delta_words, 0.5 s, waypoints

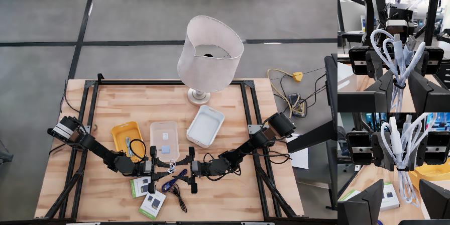R 21 885 151, -99 11 -2, -2 2 100, 43. L 7 861 151, 100 -1 0, 0 -1 -100, 17. Camera 1036, 0 90 43, 100 0 0

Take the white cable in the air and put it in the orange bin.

R right 121 down 22 near 31 tipnear 4 tipright 22 open 13 L left 59 down 4 away 37 tipaway 25 cw 4 tipleft 20 close 17
